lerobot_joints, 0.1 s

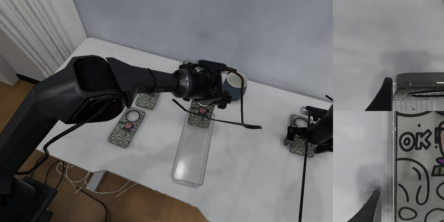R joints -10 157 -113 1 48 -12, 475 -386 13, 0 1 -100, 3 -100 -1, 98. L joints -42 141 -108 36 44 -72, 451 -17 154, 50 5 -87, 8 -100 -1, 80. Camera 19 -41 713, 51 19 -84, 34 -94 0
{"right_j1.pos": -10.3, "right_j2.pos": 156.5, "right_j3.pos": -112.9, "right_j4.pos": 1.2, "right_j5.pos": 48.4, "right_j6.pos": -12.4, "right_grip.pos": 99, "left_j1.pos": -42.0, "left_j2.pos": 141.4, "left_j3.pos": -107.6, "left_j4.pos": 36.3, "left_j5.pos": 44.3, "left_j6.pos": -71.9, "left_grip.pos": 81}

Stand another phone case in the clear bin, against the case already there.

{"right_j1.pos": -10.2, "right_j2.pos": 156.3, "right_j3.pos": -112.4, "right_j4.pos": 0.9, "right_j5.pos": 46.8, "right_j6.pos": -12.1, "right_grip.pos": 100, "left_j1.pos": -42.3, "left_j2.pos": 142.5, "left_j3.pos": -106.9, "left_j4.pos": 37.3, "left_j5.pos": 43.0, "left_j6.pos": -74.0, "left_grip.pos": 71}
